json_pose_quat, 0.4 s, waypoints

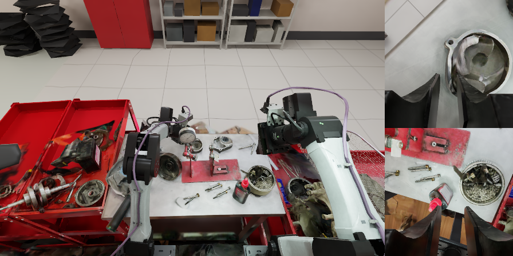R 284 -178 282, 51 25 -83, 26 -96 -13, 28. L 514 96 32, 41 -62 -67, -70 -69 21, 20. Camera -93 64 829, 65 0 -76, 0 -100 0
{"right": {"position": [0.284, -0.178, 0.282], "rotation": [0.100, -0.949, -0.106, -0.278], "gripper": 0.028}, "left": {"position": [0.514, 0.096, 0.032], "rotation": [0.240, 0.858, -0.313, 0.329], "gripper": 0.020}}

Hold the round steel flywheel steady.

{"right": {"position": [0.283, -0.178, 0.282]}, "left": {"position": [0.504, 0.107, 0.135], "rotation": [0.239, 0.838, -0.324, 0.369], "gripper": 0.021}}
